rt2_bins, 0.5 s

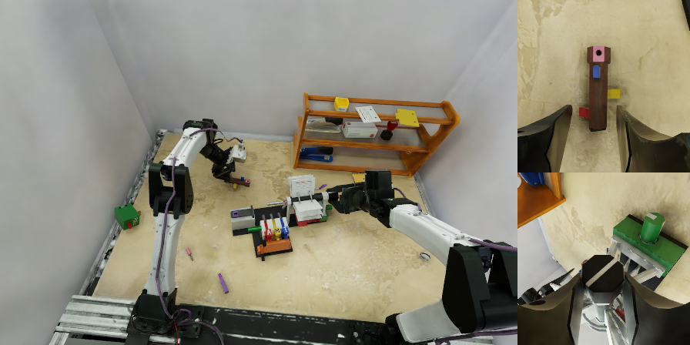R 397 -171 110, 64 26 -72, -70 -18 -69, 38. L 495 191 56, -2 -68 -73, -100 8 -5, 46. Camera -83 53 819, 62 4 -79, 8 -100 2

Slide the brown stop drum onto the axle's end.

0 128 128 128 128 128 128 187 125 117 112 128 130 128 123
